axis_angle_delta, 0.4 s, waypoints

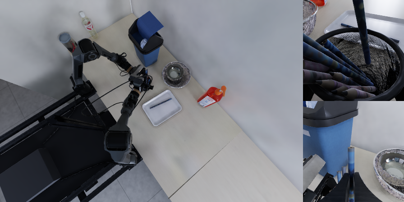R 381 47 194, 84 47 -25, 49 -87 3, 7. L 373 64 67, 23 -88 -41, -97 -26 0, 86. Camera 191 -265 911, 16 21 -97, 79 -61 0

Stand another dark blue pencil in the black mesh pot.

right position: 0.2 0.5 -1.7; rotation: 0.80 -0.60 0.01 3.1; gripper: 0.0
left position: 0.0 0.0 0.0; rotation: -0.95 0.18 0.24 0.1; gripper: 7.0
